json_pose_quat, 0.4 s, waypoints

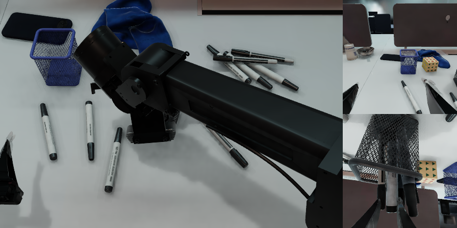R 406 39 133, 69 -5 -72, -3 99 -10, 24. L 247 291 159, 100 -3 -1, -3 -100 1, 88. Camera -24 -16 687, 53 3 -85, 1 -100 -2
{"right": {"position": [0.406, 0.039, 0.133], "rotation": [0.374, -0.032, 0.926, -0.040], "gripper": 0.024}, "left": {"position": [0.247, 0.291, 0.159], "rotation": [0.012, 0.712, -0.006, 0.702], "gripper": 0.088}}

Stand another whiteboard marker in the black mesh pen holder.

{"right": {"position": [0.400, 0.038, 0.166], "rotation": [0.371, -0.028, 0.927, -0.040], "gripper": 0.023}, "left": {"rotation": [0.012, 0.712, -0.007, 0.703]}}
